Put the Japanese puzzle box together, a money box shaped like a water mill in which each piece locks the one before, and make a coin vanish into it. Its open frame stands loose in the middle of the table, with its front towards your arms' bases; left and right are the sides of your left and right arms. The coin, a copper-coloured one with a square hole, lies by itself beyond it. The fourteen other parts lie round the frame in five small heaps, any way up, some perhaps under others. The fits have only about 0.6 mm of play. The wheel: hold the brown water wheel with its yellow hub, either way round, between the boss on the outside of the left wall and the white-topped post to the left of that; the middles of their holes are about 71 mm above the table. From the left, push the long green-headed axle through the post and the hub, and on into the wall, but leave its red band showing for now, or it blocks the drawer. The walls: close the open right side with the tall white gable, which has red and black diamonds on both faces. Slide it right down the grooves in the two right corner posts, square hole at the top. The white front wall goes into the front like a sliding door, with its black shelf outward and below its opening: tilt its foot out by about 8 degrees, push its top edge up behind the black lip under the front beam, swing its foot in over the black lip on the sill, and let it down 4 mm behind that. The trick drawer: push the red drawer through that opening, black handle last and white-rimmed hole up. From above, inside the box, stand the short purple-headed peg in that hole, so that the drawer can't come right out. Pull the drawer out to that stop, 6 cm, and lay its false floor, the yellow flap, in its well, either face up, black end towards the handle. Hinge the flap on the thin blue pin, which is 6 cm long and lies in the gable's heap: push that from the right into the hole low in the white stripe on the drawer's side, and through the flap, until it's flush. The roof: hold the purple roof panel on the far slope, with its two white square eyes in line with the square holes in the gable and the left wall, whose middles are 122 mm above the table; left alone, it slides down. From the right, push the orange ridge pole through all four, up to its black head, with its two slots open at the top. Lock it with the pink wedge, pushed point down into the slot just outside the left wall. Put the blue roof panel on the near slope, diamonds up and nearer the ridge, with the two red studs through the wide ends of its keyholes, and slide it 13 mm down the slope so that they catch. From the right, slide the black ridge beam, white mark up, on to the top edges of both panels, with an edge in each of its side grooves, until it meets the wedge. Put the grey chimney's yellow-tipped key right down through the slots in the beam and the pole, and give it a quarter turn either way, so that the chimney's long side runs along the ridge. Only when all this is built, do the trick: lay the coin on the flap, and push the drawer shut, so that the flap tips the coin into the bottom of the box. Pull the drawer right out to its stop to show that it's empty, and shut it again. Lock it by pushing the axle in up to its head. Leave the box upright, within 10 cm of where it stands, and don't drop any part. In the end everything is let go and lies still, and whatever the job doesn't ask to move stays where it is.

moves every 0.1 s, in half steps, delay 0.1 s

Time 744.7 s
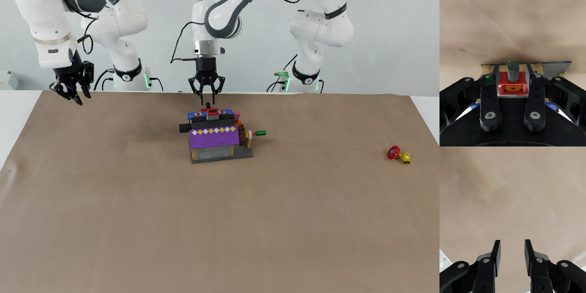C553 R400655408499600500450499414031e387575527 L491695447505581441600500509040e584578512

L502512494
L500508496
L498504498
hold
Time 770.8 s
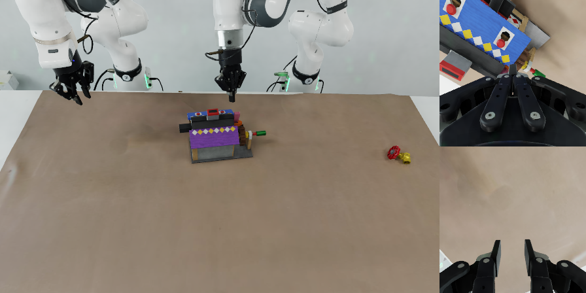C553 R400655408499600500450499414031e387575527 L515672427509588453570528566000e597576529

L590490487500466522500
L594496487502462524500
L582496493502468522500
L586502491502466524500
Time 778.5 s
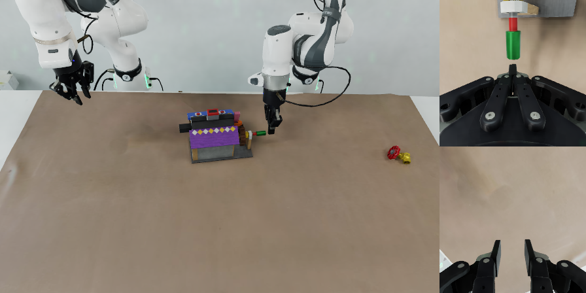C553 R400654408499600500450499414031e387575527 L549698415505594466488535593000e596576522

L494500500
L488500500
L484500500
L480500498
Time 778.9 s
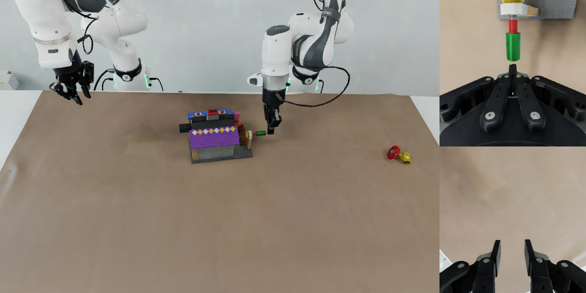C553 R400654408499600500450499414031e387575527 L547698415505594465488535593000e595576522

L480500498
L480502498
L480502498
L480502498
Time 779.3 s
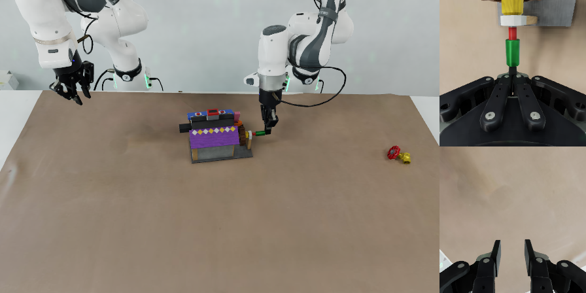C553 R400654408499600500450499414031e387575527 L545698414506594466487535593000e595576520

L480500496
L478500496
L478500496
L478502496
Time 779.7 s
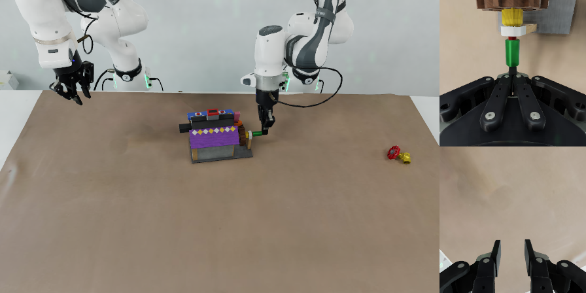C553 R400654408499600500450499414031e387575527 L542698414506594466487535593000e594576519

L478502498
L476502496
L476500498
L476500498
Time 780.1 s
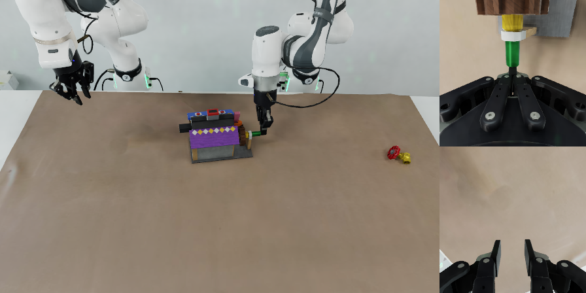C553 R400654408499600500450499414031e387575527 L542698414507594466487535593000e594576518

L476500498500504506500
L476500498500504506500
L476500498500504506500
L476500498500504506500
L476500498500504506500
L476500498500504506500
L492500500500504506500
L506500500500504506500
L520486502500504506500
L532474505500504506500
L546452511502500506500
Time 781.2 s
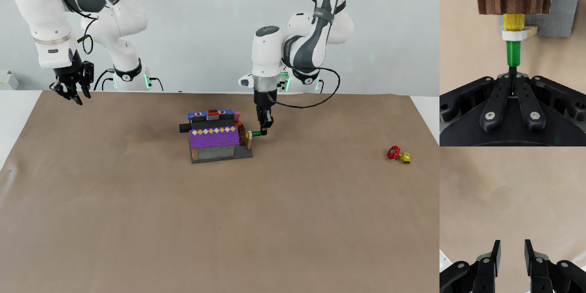C553 R400654408499600500450499414031e387575527 L542698413507594467487534593000e595576519

L556428517502494508500
L576404527506482510500
L589386535510472514500
L601378540514466516500
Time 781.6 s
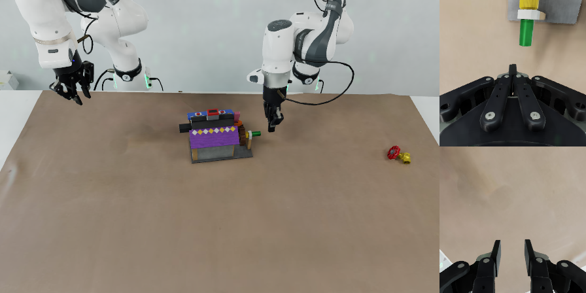C553 R400654408499600500450499414031e387575527 L551688413506596471478529593000e598576526

L603376540514464516500
L603380540516464518500
L599388540516462518500
L601396538518462518500
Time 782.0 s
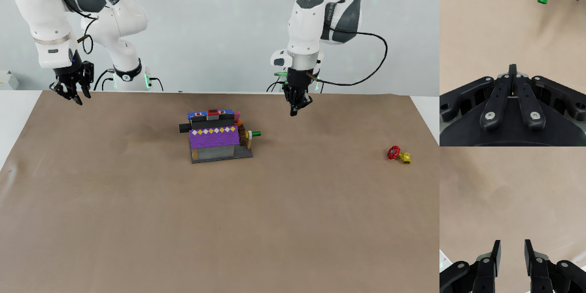C553 R400654408499600500450499414031e387575527 L568671417507598481456520588000e604577538

L605404534518460518500
L594424529516462516500
L576444525512466514500
L554462521510472512500
